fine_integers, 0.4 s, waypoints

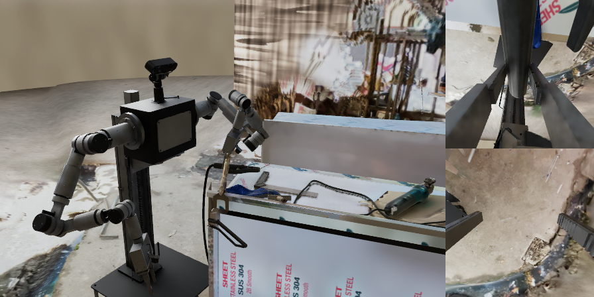R 405 -402 -145, 33 1 -95, 62 -76 21, 92. L 338 139 135, -28 -11 -95, 37 -93 0, 26. Base. Camera 1305 -1207 819, -55 76 -34, 81 59 0
40471,-40177,-14479,28062,10457,4749,9200,33819,13880,13464,29949,5765,-4637,2590,0,0,0

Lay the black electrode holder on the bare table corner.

40465,-40180,-14459,28061,10453,4750,9200,33964,13991,13430,29953,5810,-4666,0,-6,0,-6
